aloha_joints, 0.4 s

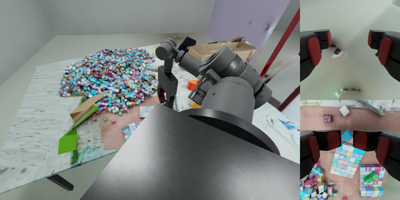R joints 121 -47 81 84 44 -111 -50, 383 -683 56, 0 0 -100, -79 61 0, 3. L joints -82 -90 107 -97 22 45 -27, 709 426 -12, 75 2 -67, 0 -100 -3, 106. Torso joints 553. Base. Head -59 46. Camera 106 -48 816, 37 -59 -71, -85 -53 -1
[-1.434, -1.573, 1.864, -1.696, 0.390, 0.782, -0.477, 1.00, 2.119, -0.820, 1.418, 1.468, 0.773, -1.940, -0.877, 0.02, 0.553, 0.000, 0.000, 0.000, -1.024, 0.798]

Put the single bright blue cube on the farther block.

[-1.434, -1.573, 1.864, -1.696, 0.390, 0.782, -0.477, 1.00, 2.150, -0.823, 1.400, 1.452, 0.773, -1.951, -0.867, 0.00, 0.553, 0.000, 0.000, -0.001, -1.022, 0.799]
